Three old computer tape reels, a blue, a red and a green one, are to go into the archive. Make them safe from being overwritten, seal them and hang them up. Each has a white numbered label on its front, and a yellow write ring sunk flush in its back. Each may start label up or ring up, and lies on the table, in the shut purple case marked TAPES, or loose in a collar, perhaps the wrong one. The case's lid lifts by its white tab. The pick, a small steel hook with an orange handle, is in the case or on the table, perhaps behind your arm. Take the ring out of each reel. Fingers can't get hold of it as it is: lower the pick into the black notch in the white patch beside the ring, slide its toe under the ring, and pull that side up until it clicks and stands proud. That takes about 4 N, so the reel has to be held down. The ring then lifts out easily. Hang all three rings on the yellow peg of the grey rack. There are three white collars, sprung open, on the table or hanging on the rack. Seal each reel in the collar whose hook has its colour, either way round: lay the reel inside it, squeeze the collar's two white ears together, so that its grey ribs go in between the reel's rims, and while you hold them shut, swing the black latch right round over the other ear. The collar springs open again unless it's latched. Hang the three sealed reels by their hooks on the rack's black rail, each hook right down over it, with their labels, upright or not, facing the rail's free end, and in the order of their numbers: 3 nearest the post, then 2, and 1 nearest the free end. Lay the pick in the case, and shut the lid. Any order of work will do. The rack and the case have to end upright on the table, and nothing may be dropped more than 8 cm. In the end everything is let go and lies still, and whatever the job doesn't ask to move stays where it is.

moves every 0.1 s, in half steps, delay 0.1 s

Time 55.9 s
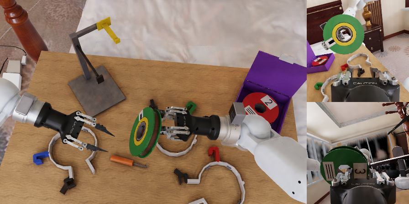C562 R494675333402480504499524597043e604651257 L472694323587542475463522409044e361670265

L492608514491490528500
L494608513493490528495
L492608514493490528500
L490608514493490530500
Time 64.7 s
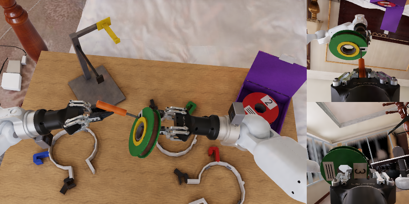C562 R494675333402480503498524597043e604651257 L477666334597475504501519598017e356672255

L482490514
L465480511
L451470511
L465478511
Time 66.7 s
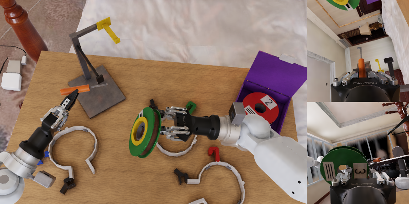C562 R494675333402480504499524597043e604651257 L451676353556482581492596527017e346651240

L512586490441494489490
L517588484439496487490
L523582481441498489490
L528578476443498488490
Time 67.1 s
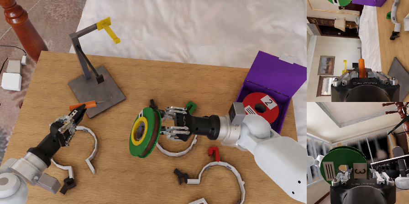C562 R494675333402480504499524597043e604651257 L453696352551517584501598480017e346650240

L531576472443500488490
L536572467443502488490
L536568465441504489490e513568506
L538564462441504489490e520578510
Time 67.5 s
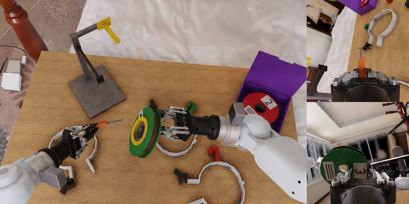C562 R494675333402480504499524597043e604651257 L460714344555548569507579439017e347656241

L538558464442502486490
L543550459442506486490
L545546457442508486490
L547536459442508485490
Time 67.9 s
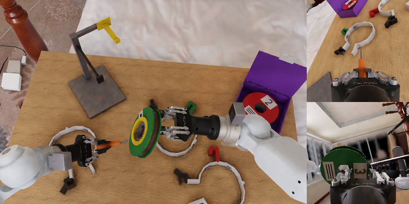C562 R494675333402480504499524597043e604651257 L469726334563567539509544411017e353671246

L549532458442508485490
L537540471455506488490
L526552479468504492490
L512554490483502497490
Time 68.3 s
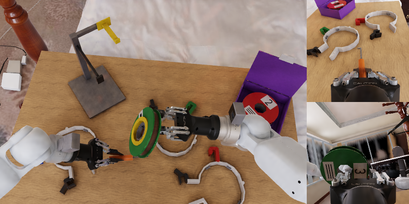C562 R494675333402480504499524597043e604651257 L478734325571570510506509401017e360682253

L504544499494500499490
L498524500
L498510500
hold
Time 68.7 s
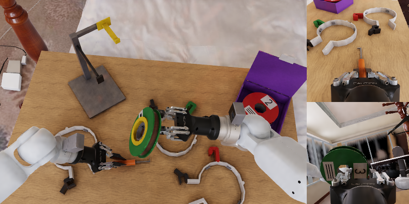C562 R494675333402480504499524597043e604651257 L479741325572570506506503400017e363685255

hold
L500502500500500500518
L500502500500500500518
L500502500500500500515
L500502500500500500505
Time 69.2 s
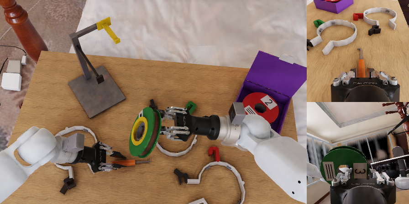C562 R494675333402480504499524597043e604651257 L479741325572570506506503400031e362685254

hold
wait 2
L472474491
L446446484
L445430459
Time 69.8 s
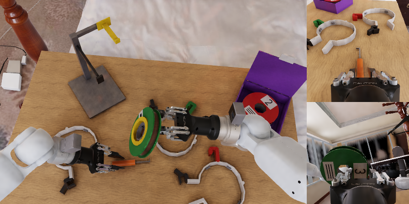C562 R494675333402480504499524597043e604651257 L475738324572569506506502400034e360681252

L460430430
L478424415500506498500
L487416421497508496500
L501406441494512491495
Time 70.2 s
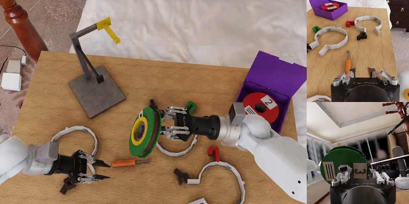C562 R494675333402480504499524597043e604651257 L468723311573568504505501400034e350665244

L509398453492514489495
L521392482490520488494
L528390499488526488500
L538390529484526491500
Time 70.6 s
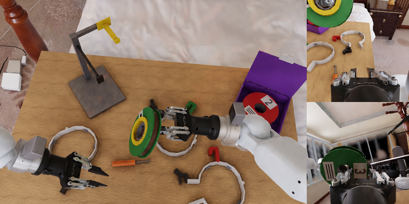C562 R494675333402480504499524597043e604651257 L471703301577563488491493401028e350660247

L541396543483528497500
L546402560487520505500e569466648
L542410569488514514500e550372637
L531426580493500526500
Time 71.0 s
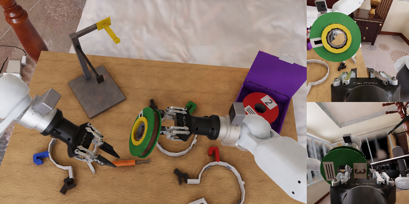C562 R494675333402480504499524597043e604651257 L479683309573560468474482405027e363665271

L532434592498486531500e540272572
L528442603504468534500e542248529
L524442616509454535500e562222492
L506464584509464527500e545302479
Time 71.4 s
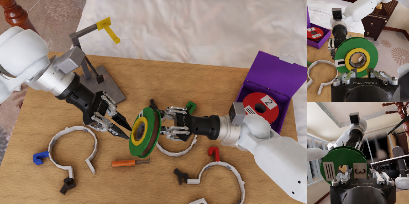C562 R494675333402480504499524597043e604651257 L488670323566569472484476404027e370630284

L486484556507478517500e526390479
L484498521503492506500
L496506501
hold
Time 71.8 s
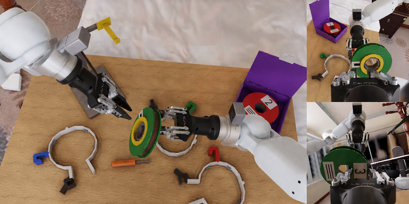C562 R494675333402480504499524597043e604651257 L488667333563576483499479402027e375609282

L499500496
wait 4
L507508497501500504500
L513516495501500506500
L515516493501500506500
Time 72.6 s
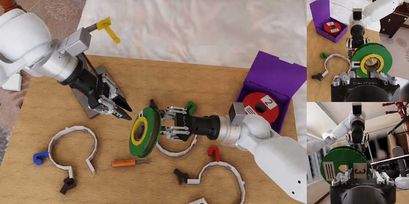C562 R494675333402480504499524597043e604651257 L488667332562577484500479402027e375609282

L511514494e520464496
L507514497e519458494
L502514500
L504514499
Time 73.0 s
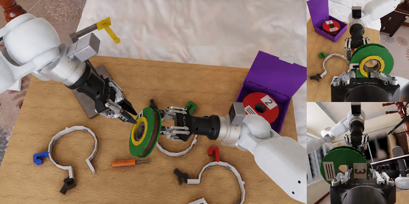C562 R494675333402480504499524597043e604651257 L491670331561578484500480402027e379603282

L507512497e518474499
L507510497e522464496
L500508500501500504473
L498504502500500502473
